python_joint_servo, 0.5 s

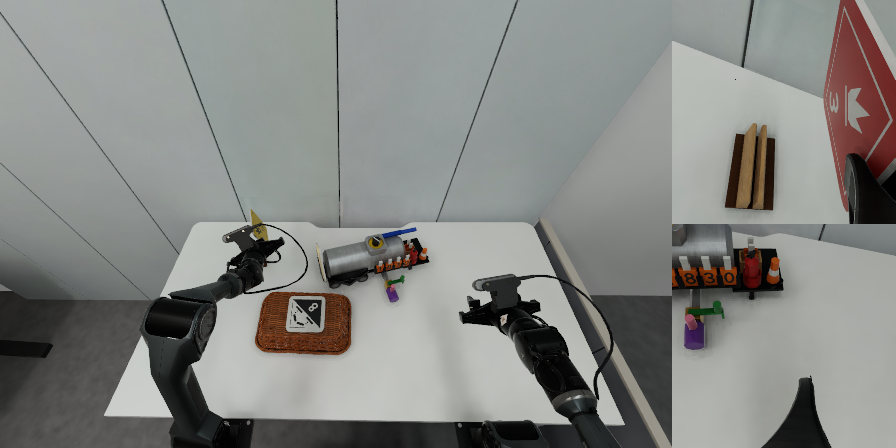R joints 1 52 -33 -13 27 0, 272 -315 264, 73 -1 -68, 11 -98 14, 60. L joints -9 110 -57 -34 -24 4, 507 278 175, 85 9 -52, 27 -92 28, 4. Camera -60 24 955, 63 2 -77, 1 -100 -2
right.servo_j([0.024, 0.903, -0.580, -0.227, 0.476, -0.009])
right.gripper.move(0.060)
left.servo_j([-0.157, 1.916, -0.994, -0.587, -0.414, 0.068])
left.gripper.move(0.004)

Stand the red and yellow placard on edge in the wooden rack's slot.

right.servo_j([-0.064, 0.920, -0.649, -0.116, 0.684, 0.049])
left.servo_j([-0.089, 2.156, -1.004, -0.474, -0.648, 0.201])
left.gripper.move(0.000)
